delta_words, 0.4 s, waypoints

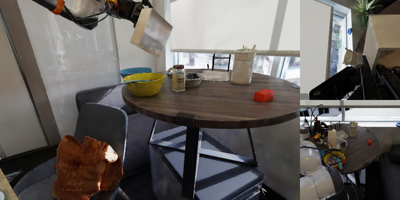R 34 -80 680, 86 33 -38, -43 88 -20, 6. Camera 206, -2 36 93, 100 6 0

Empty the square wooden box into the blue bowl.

R right 38 down 3 near 48 tipaway 15 cw 5 tipleft 6 close 6
